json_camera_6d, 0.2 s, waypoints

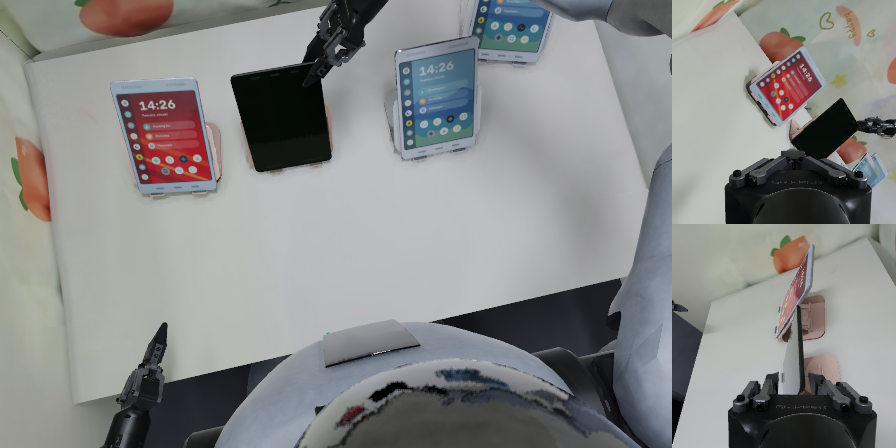R -44 -227 884, -59 54 60, -15 -81 57, 36. L -250 150 852, 16 -85 51, 54 -36 -76, 0. Camera 1005, 0 -18 -98
{"right": {"position": [-0.044, -0.227, 0.884], "rotation": [-0.793, -0.246, -0.557, -0.152, -0.806, 0.572], "gripper": 0.036}, "left": {"position": [-0.250, 0.150, 0.852], "rotation": [-0.828, -0.394, -0.400, 0.539, -0.357, -0.763], "gripper": 0.000}}

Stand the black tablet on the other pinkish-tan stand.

{"right": {"position": [-0.036, -0.234, 0.884], "rotation": [-0.798, -0.245, -0.550, -0.147, -0.807, 0.572], "gripper": 0.036}, "left": {"position": [-0.250, 0.150, 0.852], "rotation": [-0.828, -0.393, -0.400, 0.538, -0.357, -0.763], "gripper": 0.000}}
